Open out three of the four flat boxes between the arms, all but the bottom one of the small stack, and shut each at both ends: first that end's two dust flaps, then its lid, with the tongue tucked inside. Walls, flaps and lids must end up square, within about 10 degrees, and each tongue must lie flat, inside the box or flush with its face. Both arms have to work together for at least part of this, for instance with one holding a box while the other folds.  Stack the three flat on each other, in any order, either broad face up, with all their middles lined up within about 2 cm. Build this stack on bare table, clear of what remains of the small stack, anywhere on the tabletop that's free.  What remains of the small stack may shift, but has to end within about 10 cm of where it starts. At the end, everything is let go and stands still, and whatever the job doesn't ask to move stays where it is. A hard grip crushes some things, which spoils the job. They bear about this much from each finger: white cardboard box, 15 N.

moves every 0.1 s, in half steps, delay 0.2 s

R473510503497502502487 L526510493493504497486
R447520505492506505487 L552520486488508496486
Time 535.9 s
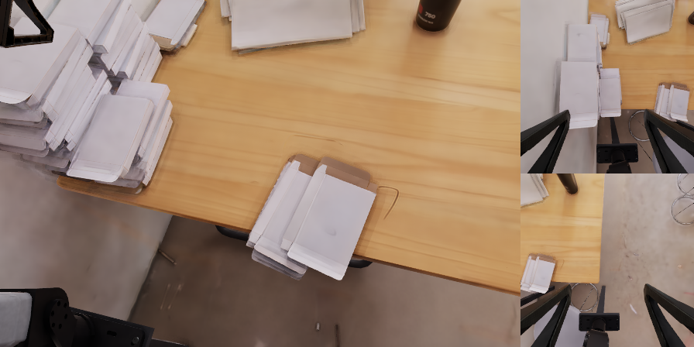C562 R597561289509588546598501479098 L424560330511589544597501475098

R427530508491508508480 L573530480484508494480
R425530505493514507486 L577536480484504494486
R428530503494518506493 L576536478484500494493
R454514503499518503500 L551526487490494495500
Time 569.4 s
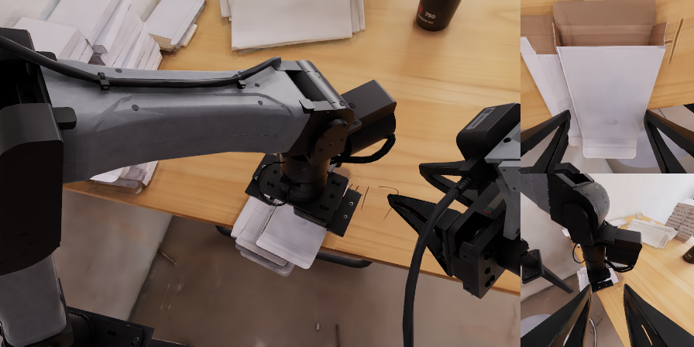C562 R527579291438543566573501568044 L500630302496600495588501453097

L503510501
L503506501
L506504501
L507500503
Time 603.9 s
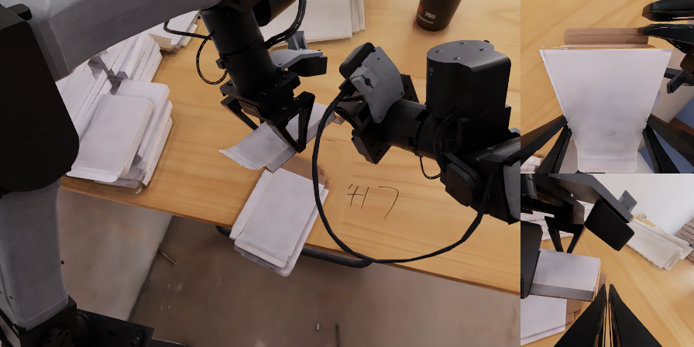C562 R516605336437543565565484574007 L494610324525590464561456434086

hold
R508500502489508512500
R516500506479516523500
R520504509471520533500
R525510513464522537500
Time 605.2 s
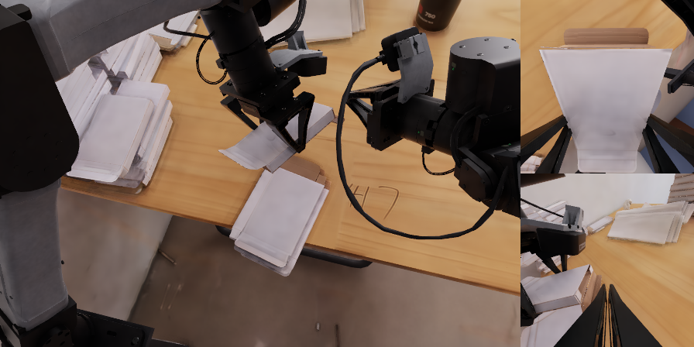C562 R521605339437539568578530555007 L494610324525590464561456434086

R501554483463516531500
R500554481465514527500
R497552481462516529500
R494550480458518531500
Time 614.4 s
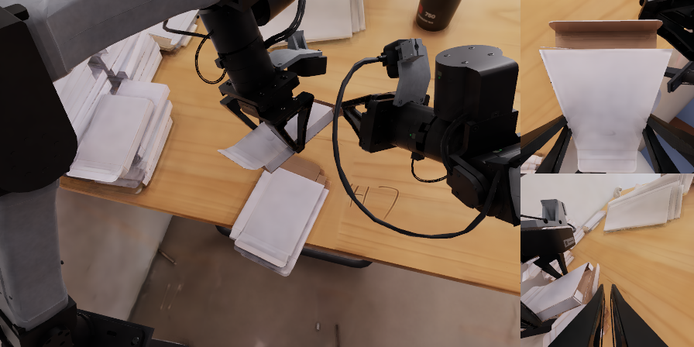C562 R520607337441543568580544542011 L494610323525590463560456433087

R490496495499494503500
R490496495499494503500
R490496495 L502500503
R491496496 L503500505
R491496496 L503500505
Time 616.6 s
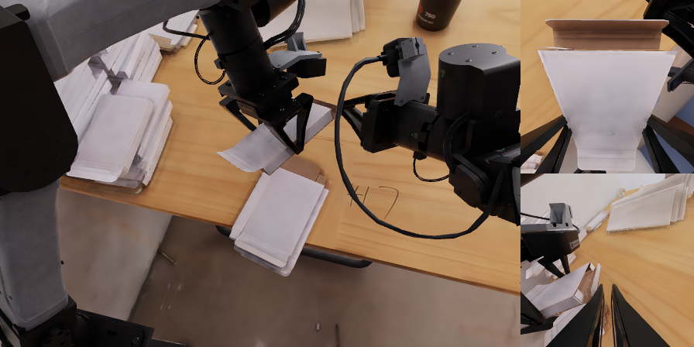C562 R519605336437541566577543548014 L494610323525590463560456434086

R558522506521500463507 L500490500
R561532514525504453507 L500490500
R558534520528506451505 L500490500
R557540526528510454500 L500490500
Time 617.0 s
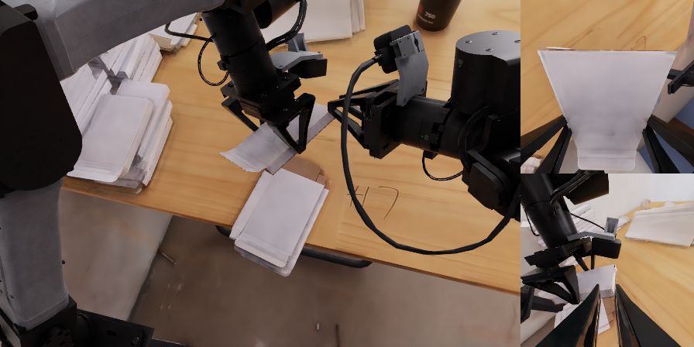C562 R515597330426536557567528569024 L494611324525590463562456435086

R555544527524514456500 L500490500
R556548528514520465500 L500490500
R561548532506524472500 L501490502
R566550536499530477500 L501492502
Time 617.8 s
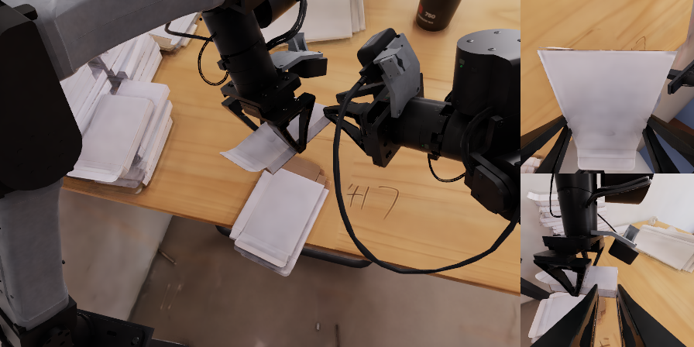C562 R514596328426536556562505578026 L494611324525590463562456435086

R551540532496528486500 L500492500
R540534526495522489500 L500492500
R527528521496518490500 L500492500
R519520514497512492500 L500494500
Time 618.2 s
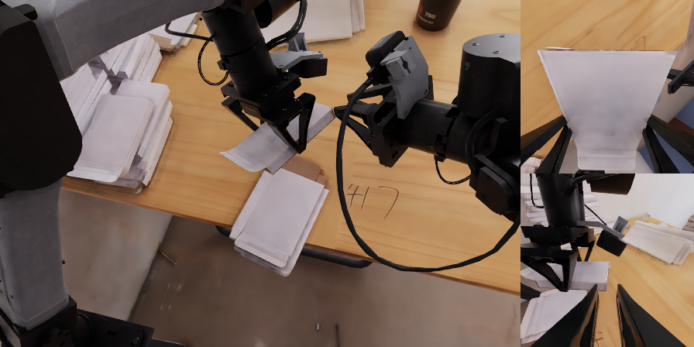C562 R518598330431539561567503574026 L494611324525590463561456434086

R510510508500508496500
R505504504
hold
hold
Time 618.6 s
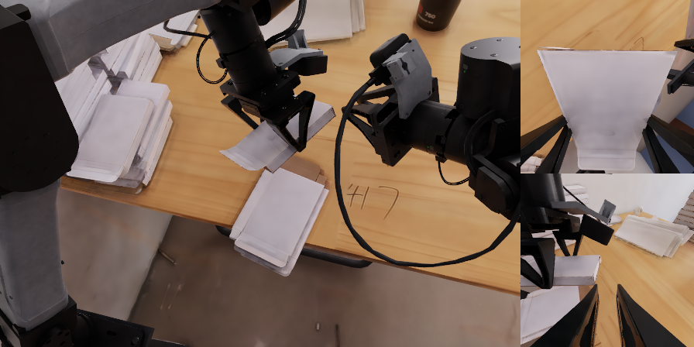C562 R521601332437542565572501570026 L494610324525590464561456434086

hold
hold
R488498496501498497484
R481498493501498494484
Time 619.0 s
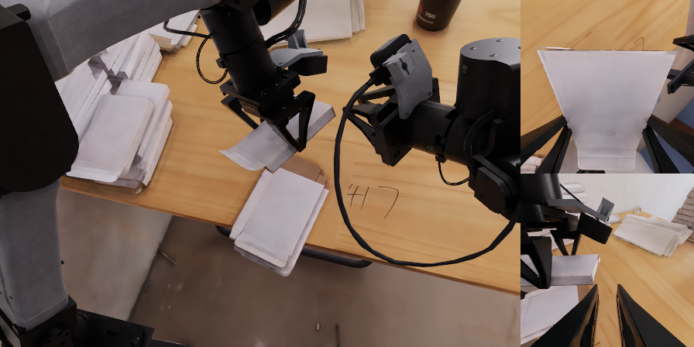C562 R521601333437542565572501569026 L494610324525590464561456434086

R479496492505500492492
R480494494506498494500
R480492491504498495490
R480494491503498498490
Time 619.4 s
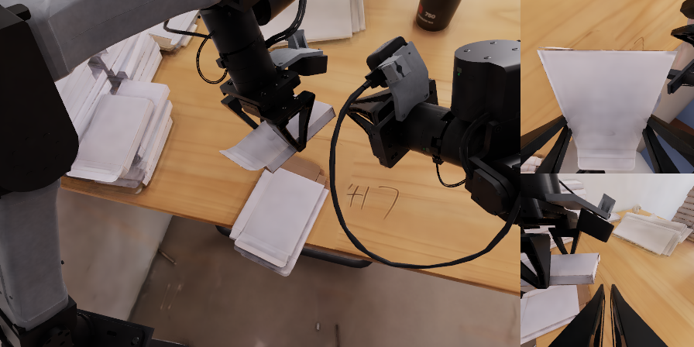C562 R520602332438544565573500569011 L494610324525590464561456434086

R476494489
R479494490
R482490495
R485490498
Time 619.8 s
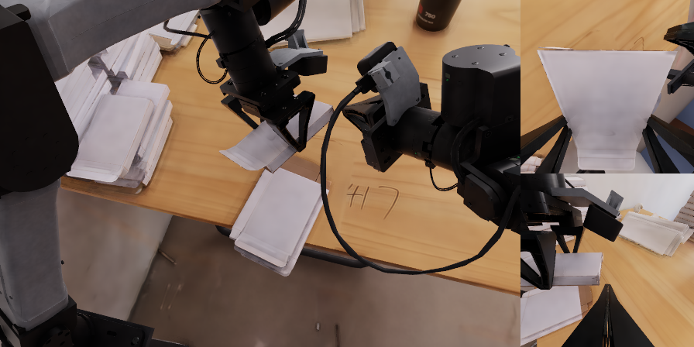C562 R519603331439545565572498569000 L494610324525590464561456434086

R486490497
R486490497
R486490497
R488490496
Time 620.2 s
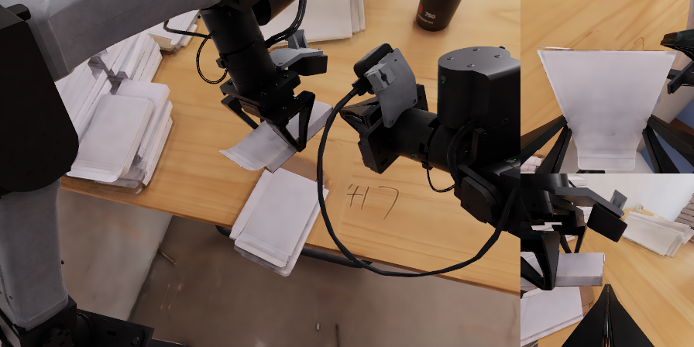C562 R518603331439545565572498569000 L494610324525590464561456434086

R489490498
R489490498
R489490498
R494492499
R497492499
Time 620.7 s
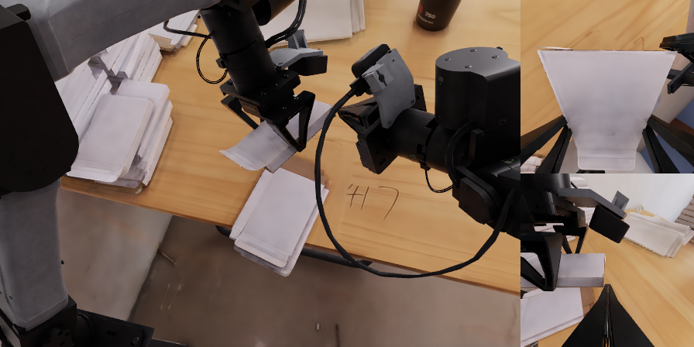C562 R517603331439544565572497570000 L494610324525590464561456434086

R500494500
R500494500
R500494500
R500494500
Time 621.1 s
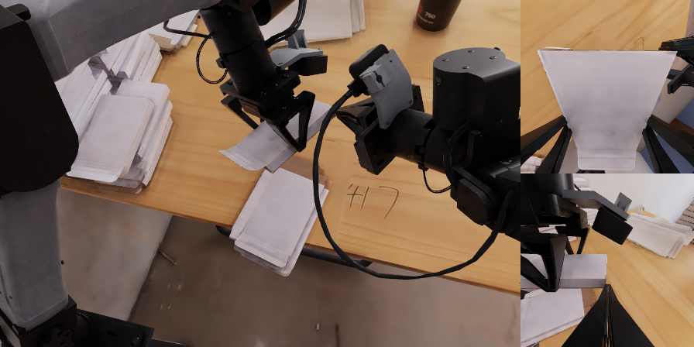C562 R516603331438544565572497570000 L494610324525590464561456434086

R500494500
R500494500
R500494500
R500496500
R500496500
R500496500
R500496500
R498490501
R494486502
R494488502
R495492503
R495494508
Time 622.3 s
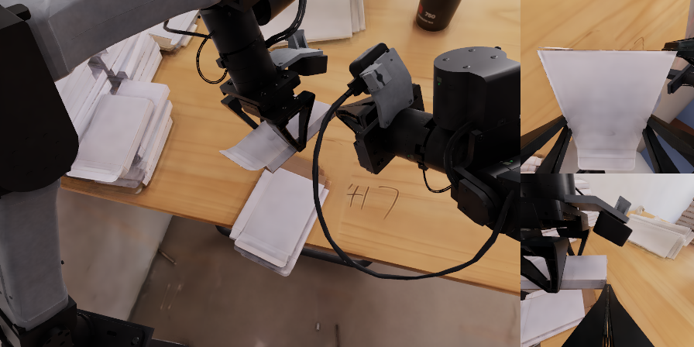C562 R516602330438544565572497570000 L494610324525590464561456434086

R494496509
R491498513
R490498514
R489500516
R487502520
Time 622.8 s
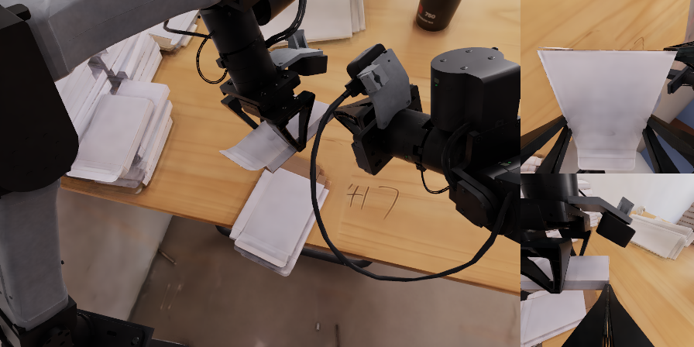C562 R515602330438544565571497570000 L494610324525590464561456434086

R488504522
R489508524
R491510520
R493508519
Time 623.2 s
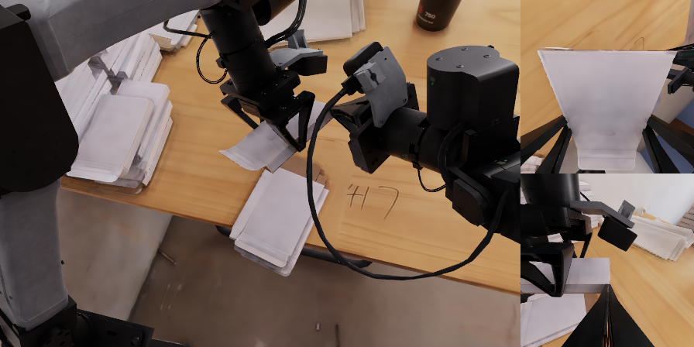C562 R514601331438543565571497570000 L494610324525590464561457434086

R495506518 L503498498
R495506518 L503498498
R495506518 L503498498
R495506515 L505498497
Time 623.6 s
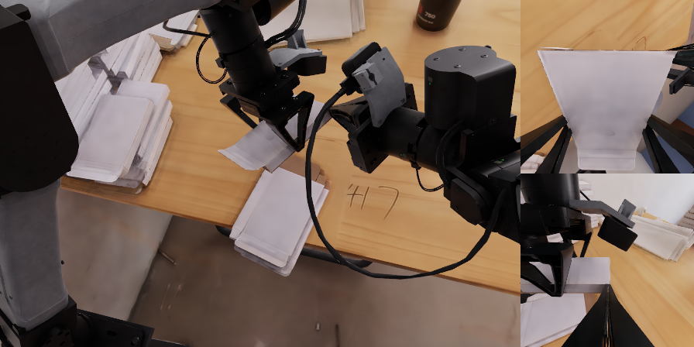C562 R514602331438543565571497570000 L494610324524590465562458433086

R499504510 L507498493
R502504506 L511498491
R502502503 L511498491498504497500
R502502503 L511498491498504497500
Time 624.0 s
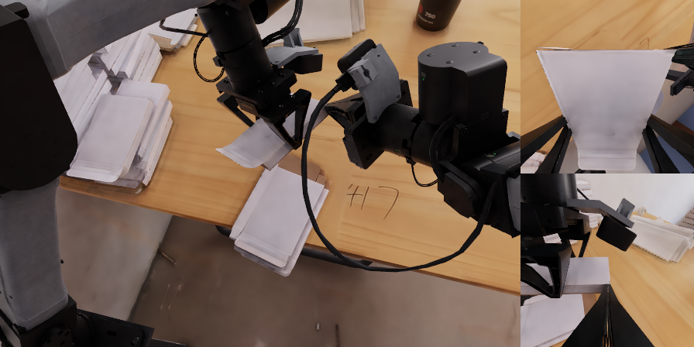C562 R513602332437543565571498570000 L493611325524591466563459434086

R502502503 L511498491498504497500
R502502503 L511498491500504496500
R502502503 L511498491500504496500
L511498491498504497500
L508498490498504497500
L509498492500504496500
L509498492498504497500
L509498492498504497500
R504502502495492503500 L509496492500504496500
R504504502493480507500 L509498492500504496500
R500502500489470512500 L511496491497504495500
R501502497485462514500 L510496489497504495500
R502502496482474516500 L511496488497506495500
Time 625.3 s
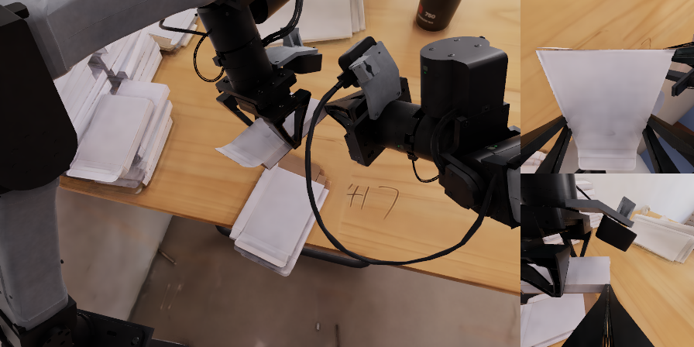C562 R513602333433544560568502573000 L493611326523591467564460434087

R503502498478488518500 L511496488497506495500
R506502498472502520500 L510496489497506495500
R507504500467512523500 L510496489497504495500
R509506504465516522500 L509496492497504495500
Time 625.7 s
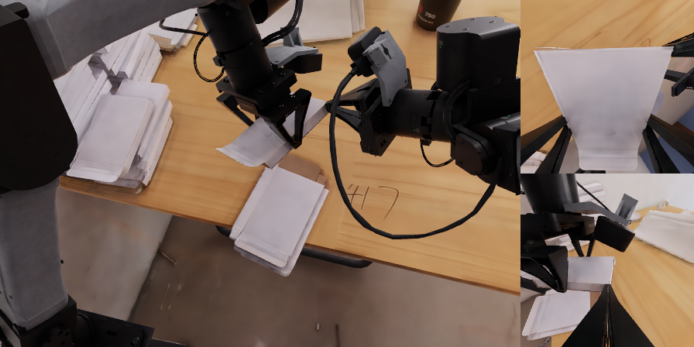C562 R513602334423543548558515580000 L493611326524591467564459434087

R510508505462520522500 L509498492498504497500
R511508507460522523500 L507498493
R513508506460524523500 L507498493
R510508505470518517500 L507498493
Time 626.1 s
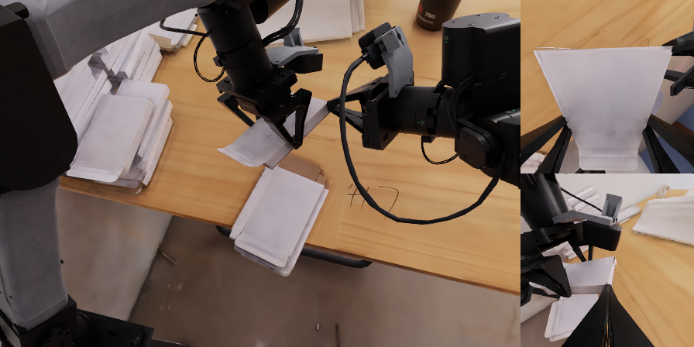C562 R514602334422541546560534572000 L493611325524591466563459434087

R510510505479512508500 L507498493
R508510505488506503500 L507498496
R507510503493504500500 L505498497
R507510503 L505498497
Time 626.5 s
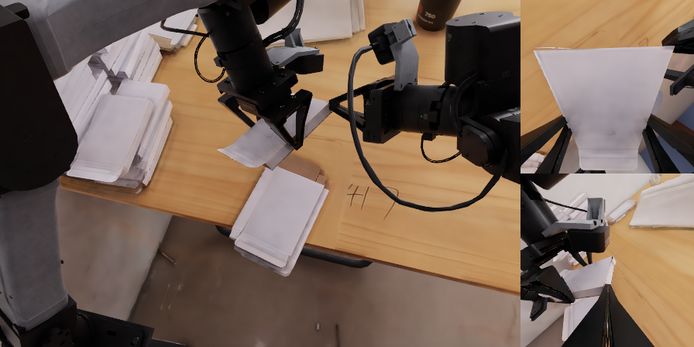C562 R514602334421541546562549562000 L493611325524591466563458434087

R507510503 L505498497
R507510503 L507498496
R507510503 L505498497
R507510503 L505498497
R507510503 L505498497
R507510503 L507498496
R507510503 L505498497
R507510503 L505498497
R504510507 L505498497
R502510511 L505498497
R502510515 L505498497
R505508518501506497500 L507498496
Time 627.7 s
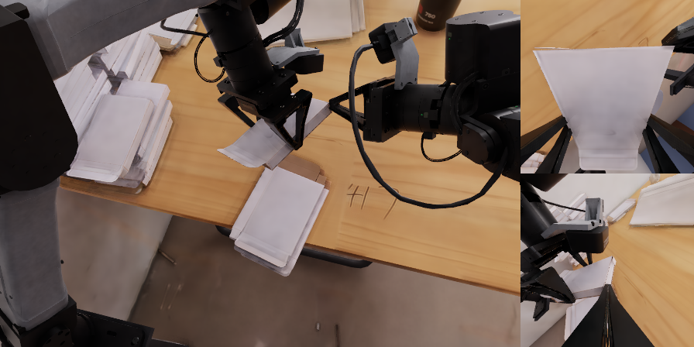C562 R514602334421541546561550561000 L493611325524591466563459434087

R509508518501506497500 L508498495
R510506508 L495504510
R509496504 L469512536507486512500
R508492502 L463516542510484515500
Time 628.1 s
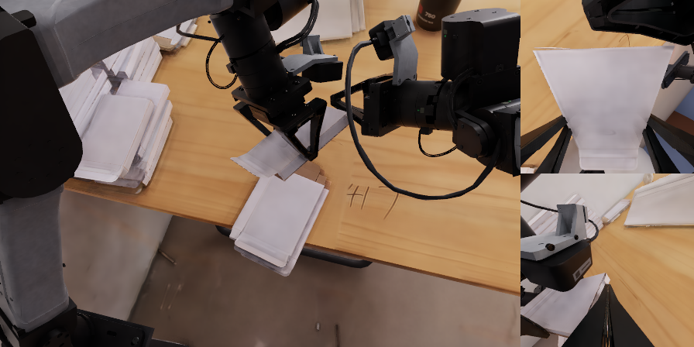C562 R515604338423542548564549559000 L499609319528587459553451431087

R510494501 L466516536508486516500
R513496499 L474514523508492516500
R511498495 L482512513506496513500
R506498491 L489510509505498508500
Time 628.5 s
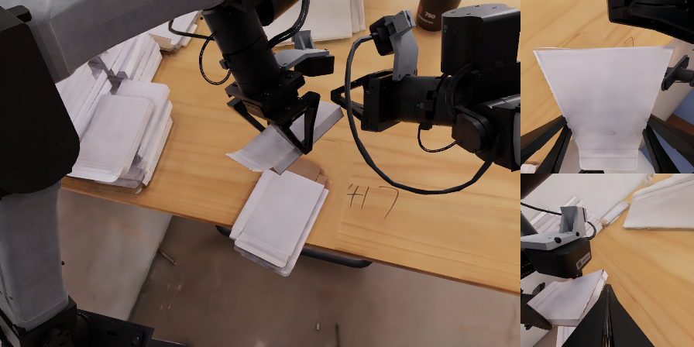C562 R516604340424542549565549558000 L496609322528588462558453433087

R504498488 L494506506503498505500
R502498489498494501500 L497504502
R502498489498494501500
R502496492
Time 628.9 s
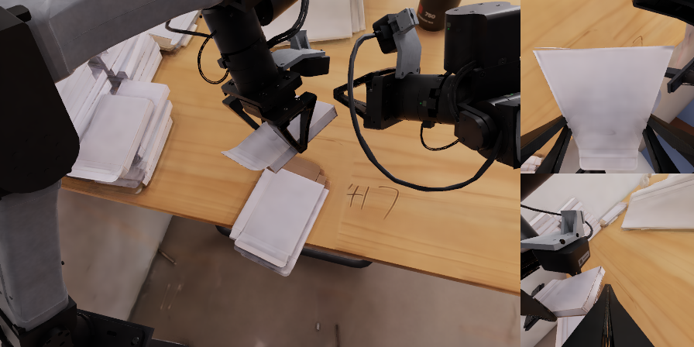C562 R517604340424543549565550557000 L495610323524590464561457433087

R500494493
R498494494
R500496496
R501496497
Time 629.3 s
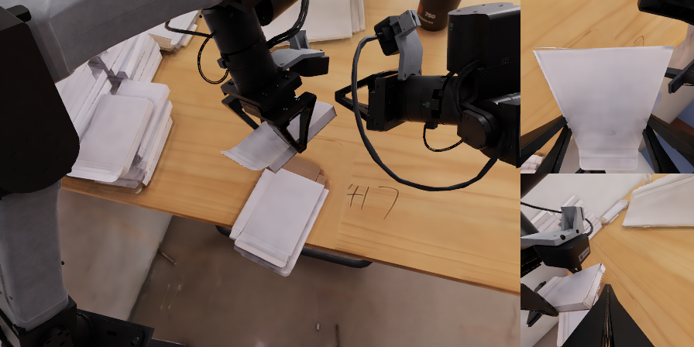C562 R517604339423542547564550559000 L495610323524590464561457433087

R502496499
R502496499
hold
R500496500
R499496498
R500496500
R500496500
R499496498
R499496498
R509492492514502489514
R516488485528504480509
R528486473537504472512
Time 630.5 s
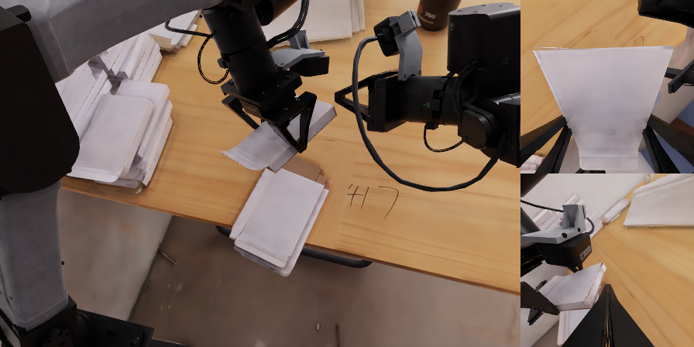C562 R517603339423542548563549560004 L495610323525590464561457433087

R536490468538504466505
R528494454530504469506
R516492443523502473500
R490494435517502478500
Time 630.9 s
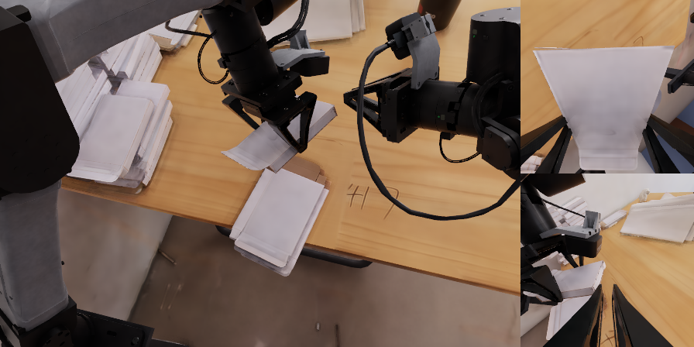C562 R522598333429542556569529566017 L495610323525590464561457433087

R465500430512502481500
R452510428506502484500
R453520433502504485505
R451522438502506485505
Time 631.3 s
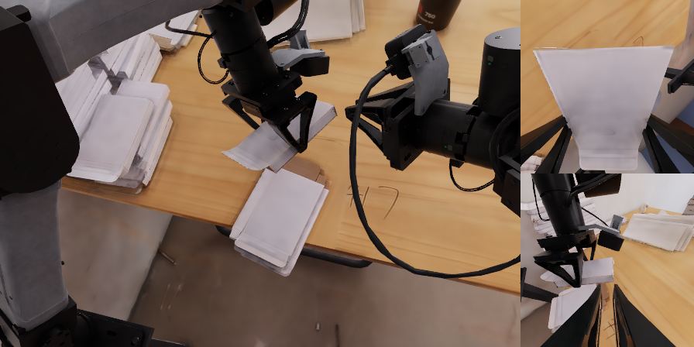C562 R518593324431541560570517569018 L495610323525590464561457433087

R451522441503508486500
R449524445501510487500
R448524452501512487500
R452524462502514489500
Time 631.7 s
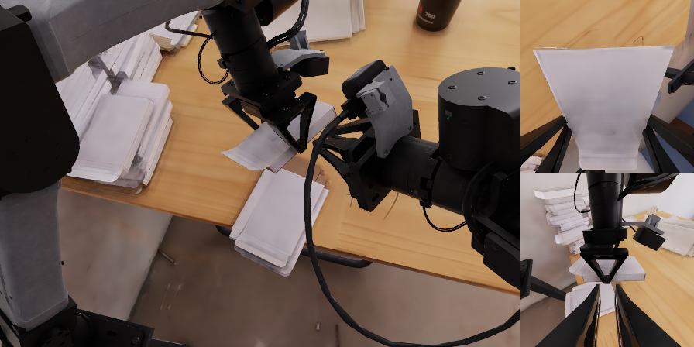C562 R506593311431543559568508573022 L495610323525590464561457433087

R472524475501514490500
R478526488500514493505
R478528495500514493505
R472530497498510494500
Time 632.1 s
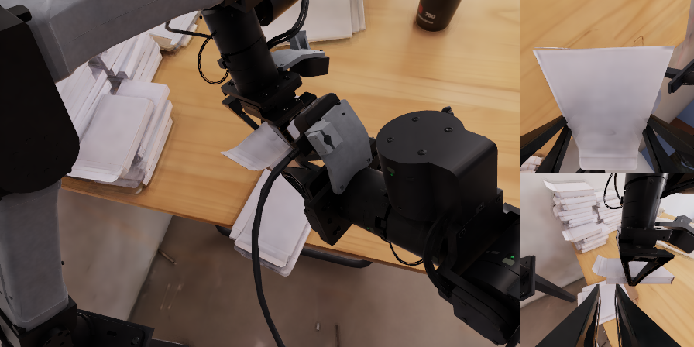C562 R498593305434544561569503572024 L495610323525590464561457433087

R474534500497508492500
R477530505498508494500
R475518506501508497500
R475512506501508497500
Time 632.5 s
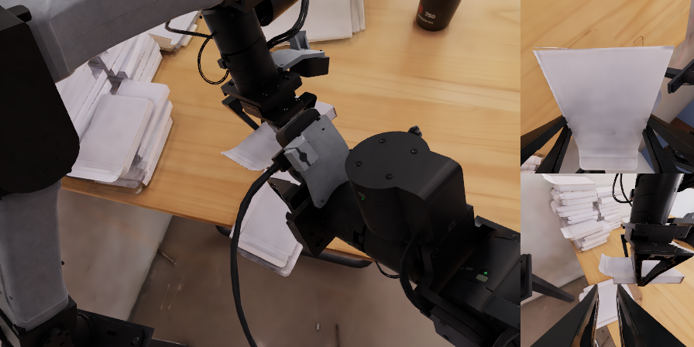C562 R495595303436545562570500572026 L495610323525590464561457433087

R475510506499506498500
R475508509502506499500
R478510507
R483512506
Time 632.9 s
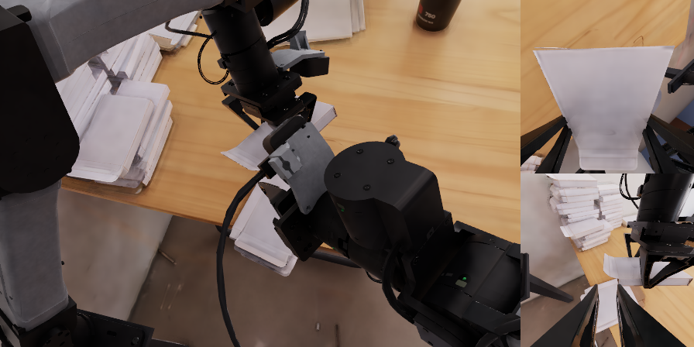C562 R492596303437546563570498571026 L495610323525590464561457433087

R486508509
R488508507
R488506507
R488506507
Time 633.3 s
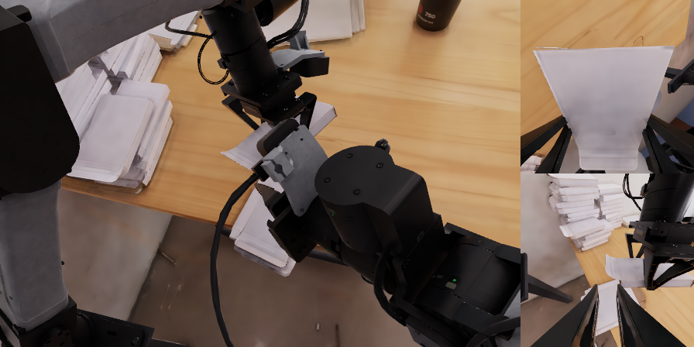C562 R491597303438546564571498571026 L495610323525590464561457433087

R492506505
R495504503
hold
hold
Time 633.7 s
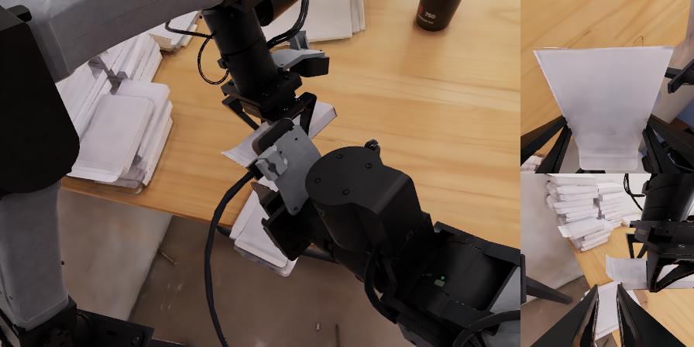C562 R490598304439546565572498569026 L495610323525590464561457433087

hold
hold
R500500500473518529500
R500500500447538558500
R499500498425554580500
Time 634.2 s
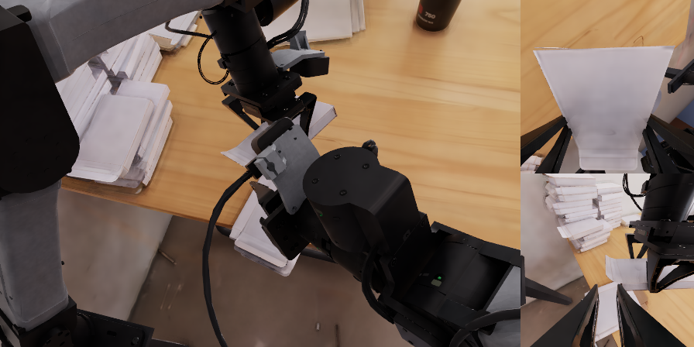C562 R490598304439546565573500568026 L495610323525590464561457433087

R499500498414562592500
R499502498410566597500
R502502499407568599500
R501504497406570602500
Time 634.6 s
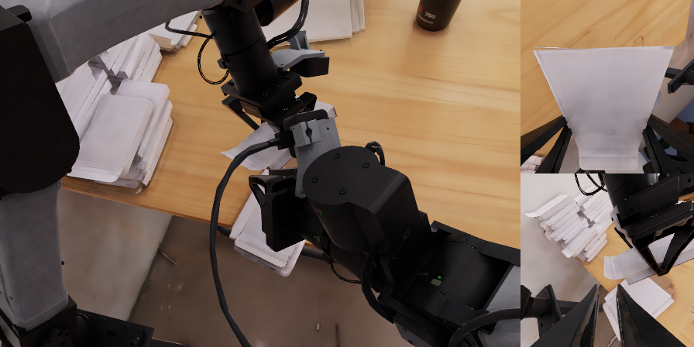C562 R490598304439545566579546541026 L495610323525590464561457433087

R501504497406570602500
R502504499406570602500
R502504499406570602500
R500504500435548577500
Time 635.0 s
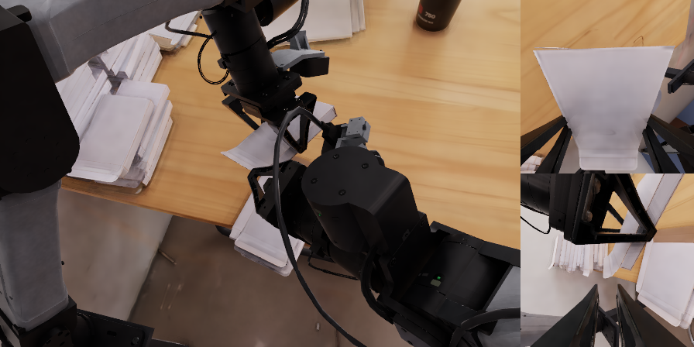C562 R490598304440545567549586486026 L495610323525590464561457433087

R497506502464528551500
R501514497482512523500
R506528491485504507500
R510532489490500499500
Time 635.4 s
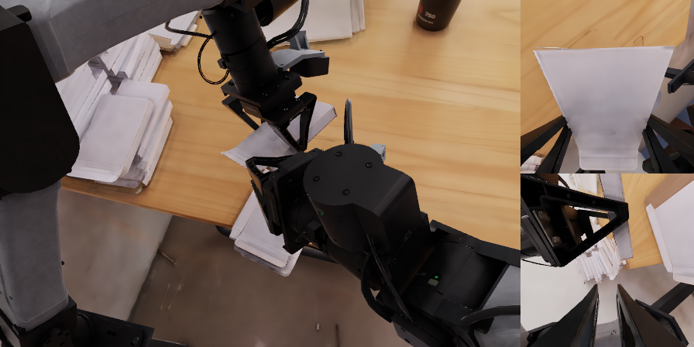C562 R488595305439539569506589455026 L495610323525590464561457433087

R510532489492500495500
R510532489494498494500
R510532489494498494500
R510528489494498494500
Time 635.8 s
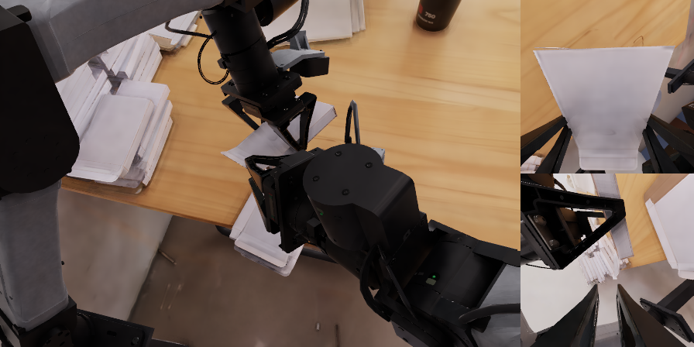C562 R488595305439539569502588452026 L495610323525590464561457433087

R507520493497498495500
R504510495
R503506498
R502504499
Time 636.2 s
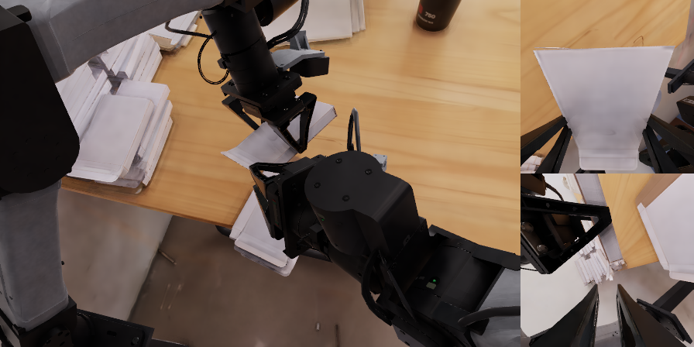C562 R489598304440541568503587450026 L495610323525590464561457433087

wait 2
R495504508
R490506514
R484508520
R480498525
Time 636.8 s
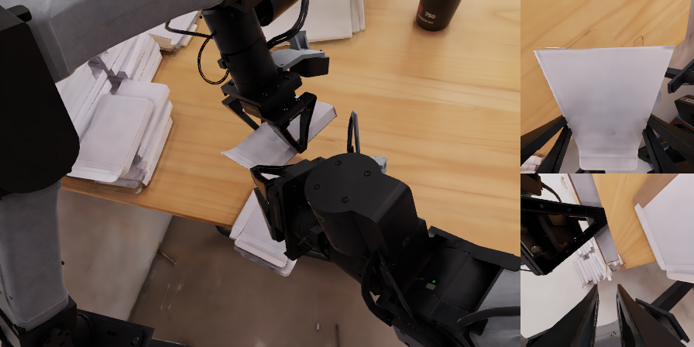C562 R489600304440543568504586449026 L495610323525590464561457433087

R477482527506500506500
R474472526508500509500
R477468524508500509500 L504498495
R481468519507500507500 L506498494
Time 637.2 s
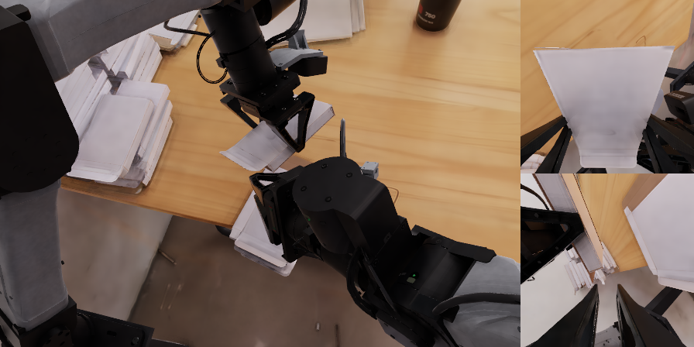C562 R488605304441546566507585447026 L494610325524591465561458433087

R483466518507500507483 L507496493
R483466518507500507483 L507496493
R483468518507500507492 L507496493
R485466517507500507500
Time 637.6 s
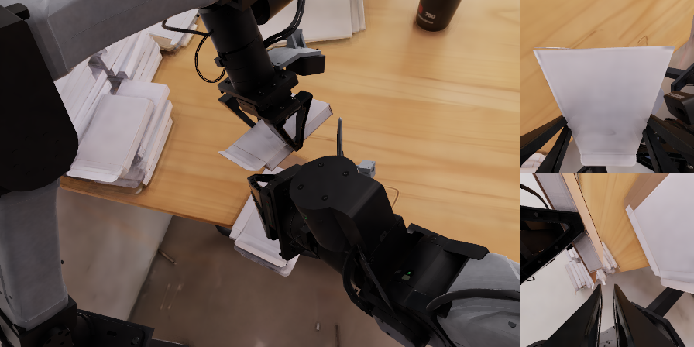C562 R487606305441546566507585447009 L494610324525590464561456434087

R490470514506500506500
R495480508 L497502502
R499492506512494490500 L495502503
R501498502522488479500 L495502503
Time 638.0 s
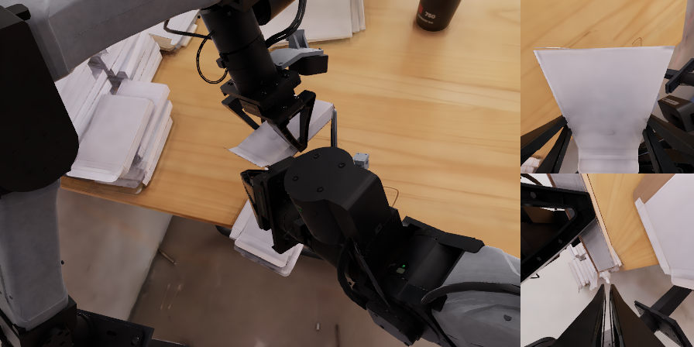C562 R485602306439543567505586449009 L495610323526589463561455434087

R500498500530482469500 L495502503
R502502499534478464500 L495502503
R502506499535478461500 L497502502
R502508496536476460500
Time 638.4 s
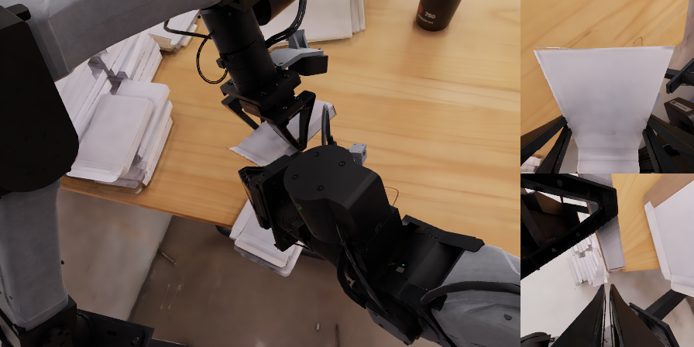C562 R485601307438542567516590458009 L495610324526590464561456434087

R502510496536476460500
R504512495535476459500
R506518494534476457500
R506520491534476457500
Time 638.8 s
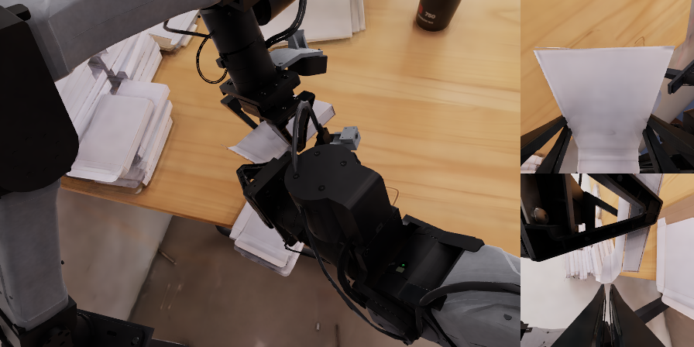C562 R484600307437540567535591478009 L494610324525590464561457434087

R506522491534476457500
R508524490534476457500
R510528489535476454500
R510532489534476453500
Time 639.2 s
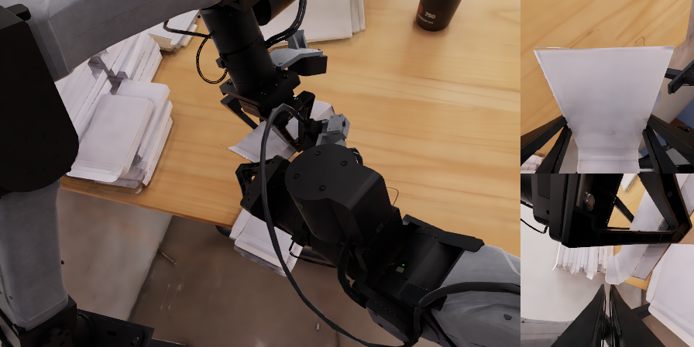C562 R484599308437539567554584503009 L494610324525590464561457434087

R512536490532476454500
R514538489532478454500
R516538488532478454500
R516540488532478454500
